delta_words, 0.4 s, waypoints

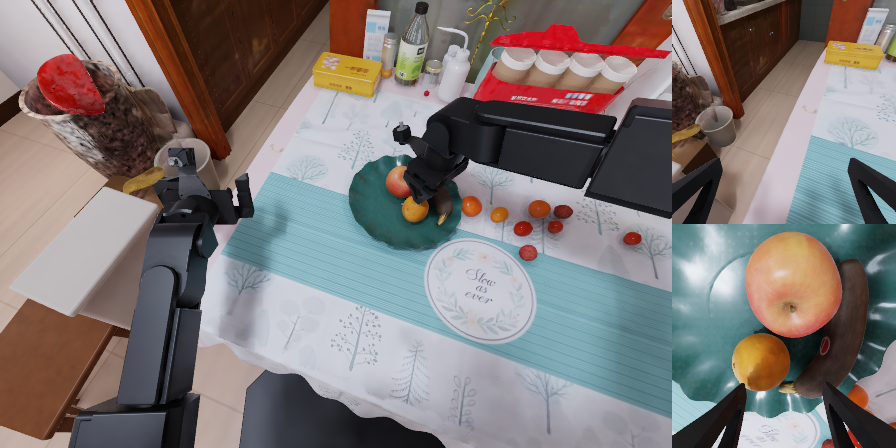R 188 491 363, 3 100 -2, 76 -1 65, 59. L -213 428 341, -1 34 94, 100 0 1, 99. Base. Camera 568, 0 87 50, 100 0 0

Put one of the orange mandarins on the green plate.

R right 38 up 50 near 1 tipaway 1 ccw 25 tipleft 3 open 18 L right 0 close 1 B500500500
